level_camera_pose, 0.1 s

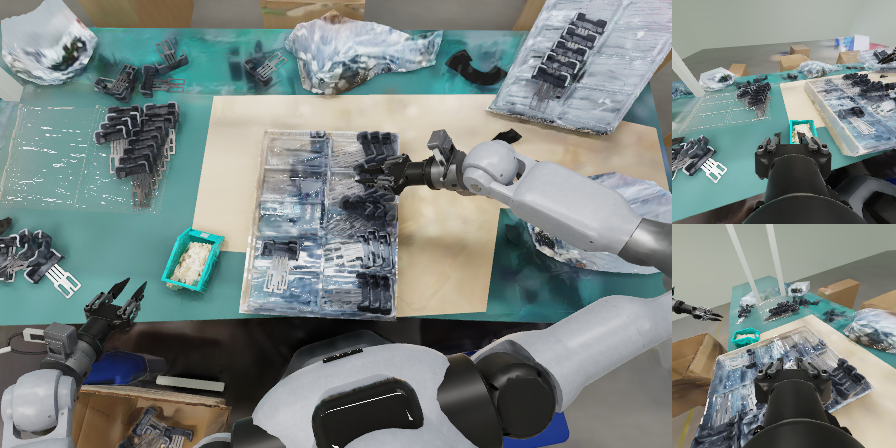R 59 927 397, -77 60 22, 40 18 90, 27. L -437 963 160, 16 63 76, 98 1 -22, 39. Camera 1148, 0 96 29, 100 0 0
R515732349423560522540518590027 L391741290516563576598501478039

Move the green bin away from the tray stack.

R526731361427562527549521585015 L392743293518565574597500476032
